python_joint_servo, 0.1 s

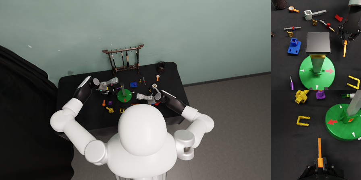R joints 44 45 -67 -95 31 28 36, 396 -22 51, 13 71 -70, 98 -18 0, 11. L joints -87 44 105 -69 -46 12 -58, 504 163 129, 5 -57 -82, -100 -8 -1, 28. Camera -40 21 1267, 43 -2 -90, -10 -99 -2
right.servo_j([0.763, 0.786, -1.169, -1.662, 0.544, 0.490, 0.633])
right.gripper.move(0.011)
left.servo_j([-1.519, 0.776, 1.830, -1.211, -0.800, 0.214, -1.008])
left.gripper.move(0.028)

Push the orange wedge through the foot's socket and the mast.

right.servo_j([0.833, 0.706, -1.189, -1.500, 0.517, 0.406, 0.731])
right.gripper.move(0.000)
left.gripper.move(0.029)
